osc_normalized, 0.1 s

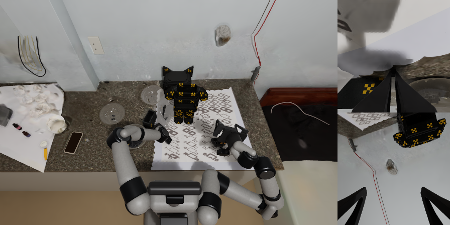R 274 -242 425, 93 0 -36, 10 96 27, 89. L 433 120 15, 26 42 -87, -85 53 0, 6. Camera -121 22 1140, 54 -1 -84, -1 -100 0

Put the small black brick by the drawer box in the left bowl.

[0.000, 0.000, 0.000, 0.000, 0.000, 0.000, -1.00, 0.000, 0.007, 0.098, 0.004, -0.002, -0.002, 1.00]
